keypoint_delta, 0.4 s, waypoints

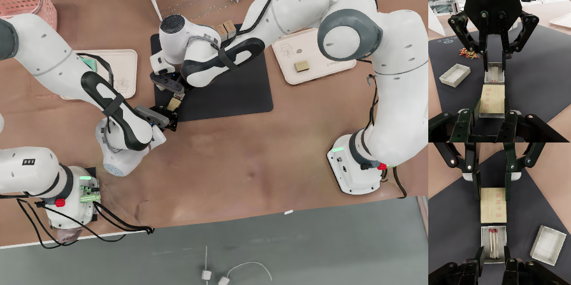R -139 1009 478, -5 99 -9, -90 0 44, 32. L -178 1019 397, 39 50 77, 89 0 -45, 37. Camera 1040, -1 97 25, 100 1 0

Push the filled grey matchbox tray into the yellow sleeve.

R491497484510502530518502526 L501498500494502502501502497
